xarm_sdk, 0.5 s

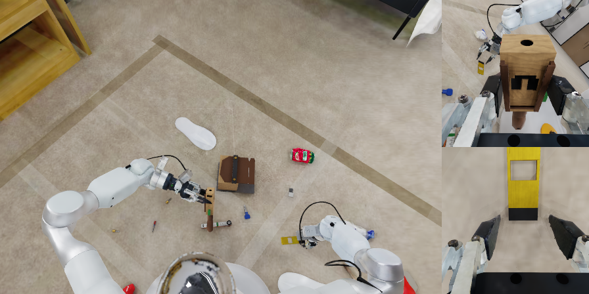R 290 -457 14, 0 17 -99, 100 5 1, 57. L 396 -12 369, -34 -92 -20, -74 14 66, 44. Camera 80 -30 1531, 43 -2 -90, -1 -100 2
right.set_servo_cartesian([289.9, -457.0, 14.2, 179.5, -9.9, 93.2])
right.set_gripper_position(510)
left.set_servo_cartesian([396.1, -12.1, 368.9, 106.8, -46.8, -33.0])
left.set_gripper_position(392)

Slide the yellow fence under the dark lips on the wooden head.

right.set_servo_cartesian([290.8, -457.0, 11.7, 179.5, -10.1, 93.1])
right.set_gripper_position(518)
left.set_servo_cartesian([396.0, -12.1, 369.0, 106.8, -46.8, -32.9])
left.set_gripper_position(0)
